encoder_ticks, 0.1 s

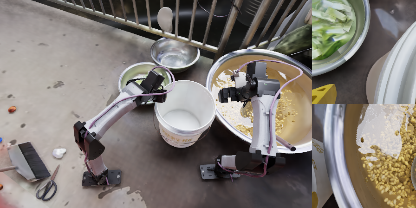R joints -12 77 97 -83 -5 -12, 276 -354 229, 45 0 -89, 2 -100 1, 94. L joints -47 104 106 -57 -12 -26, 344 -2 186, 54 -28 -79, -32 -94 11, 58. Camera -146 8 896, 52 0 -85, -5 -100 -3
1910,2929,3147,1105,1988,1910,94,1518,3229,3258,1403,1911,1754,58

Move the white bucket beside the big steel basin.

1836,2953,3142,1101,1980,1839,94,1508,3214,3322,1334,1911,1749,71
